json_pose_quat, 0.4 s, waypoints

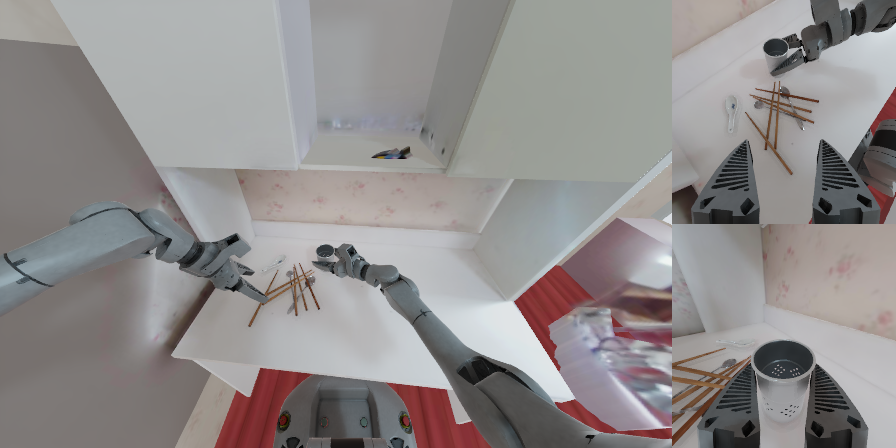R 623 88 58, 63 68 -37, 73 -68 0, 101. L 413 290 151, 24 -32 -92, -78 -62 1, 119. Base. Camera 55 23 699, 78 1 -63, 0 -100 -1
{"right": {"position": [0.623, 0.088, 0.058], "rotation": [0.222, -0.759, -0.333, -0.513], "gripper": 0.101}, "left": {"position": [0.413, 0.290, 0.151], "rotation": [0.093, 0.882, -0.426, 0.180], "gripper": 0.119}, "base": [0.000, 0.000, 0.000]}

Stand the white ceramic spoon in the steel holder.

{"right": {"position": [0.611, 0.050, 0.072], "rotation": [0.221, -0.759, -0.334, -0.514], "gripper": 0.095}, "left": {"position": [0.447, 0.298, 0.136], "rotation": [0.090, 0.885, -0.415, 0.189], "gripper": 0.105}}
